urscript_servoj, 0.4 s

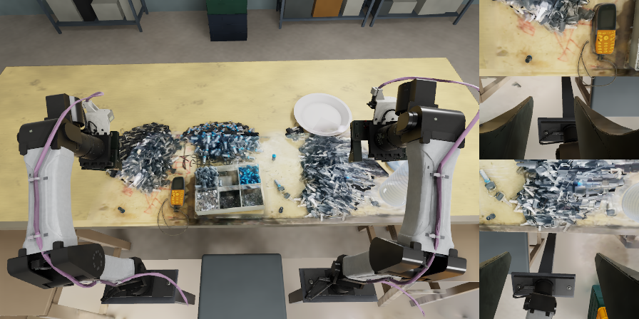R joints -12 86 110 -87 -6 -11, 276 -353 315, 46 2 -89, 1 -100 -1, 87. L joints 12 85 101 -82 5 11, 279 360 284, 43 0 -90, 0 -100 0, 42. Camera -86 -16 895, 53 1 -85, -1 -100 -2
servoj([-0.2057, 1.5029, 1.9249, -1.5271, -0.1119, -0.1875]) # right
rq_move(0) # right
servoj([0.2092, 1.4766, 1.7683, -1.4290, 0.0921, 0.1878]) # left
rq_move(131) # left

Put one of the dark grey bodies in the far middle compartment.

servoj([0.3418, 1.3434, 1.2049, -1.0099, 0.0679, 0.1911]) # left
rq_move(152) # left
